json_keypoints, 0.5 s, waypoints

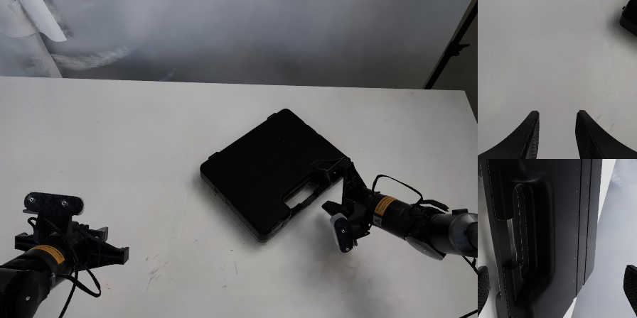R 383 -134 90, 65 59 -49, 37 31 87, 99. L 249 271 162, 65 -8 -76, -13 -99 0, 24. Camera 7 30 747, 56 1 -83, 1 -100 0
{"right": {"points": [305.2, -204.8, 148.5, 360.6, -153.0, 38.1, 404.9, -115.5, 142.1]}, "left": {"points": [171.3, 280.7, 253.1, 246.3, 249.0, 162.2, 251.9, 293.0, 162.4]}}

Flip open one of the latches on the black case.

{"right": {"points": [371.2, -237.7, 182.8, 427.5, -186.6, 72.4, 471.4, -148.9, 176.9]}, "left": {"points": [171.3, 280.7, 253.1, 246.1, 249.1, 162.1, 251.8, 293.0, 162.2]}}
